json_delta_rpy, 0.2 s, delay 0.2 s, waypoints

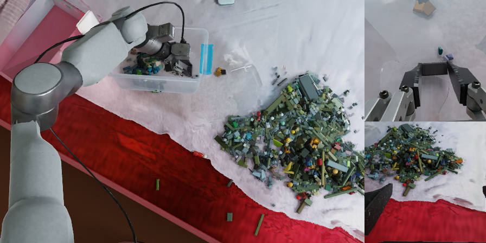R 305 -335 228, 80 20 -57, 25 -97 1, 100. L 616 269 21, 21 -48 -85, -91 -42 0, 30. Camera 125 25 1274, 25 14 -96, 48 -88 0

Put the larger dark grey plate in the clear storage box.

{"left": {"position": {"x": 0.3, "y": -1.3, "z": -3.7}, "rotation": {"roll": -0.1, "pitch": 0.0, "yaw": 0.0}, "grip": 0.43}}
